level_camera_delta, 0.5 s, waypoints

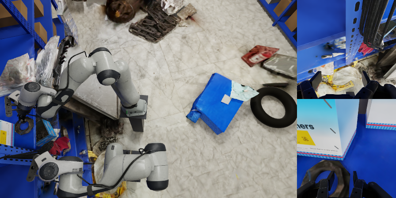R -822 1050 313, -63 73 -26, -38 0 92, 45. L -558 1063 16, -44 89 5, 8 -2 100, 87. Camera 1443, 0 92 39, 100 0 0

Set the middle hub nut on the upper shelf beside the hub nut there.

R508492501502500497499 L500500500500500500501
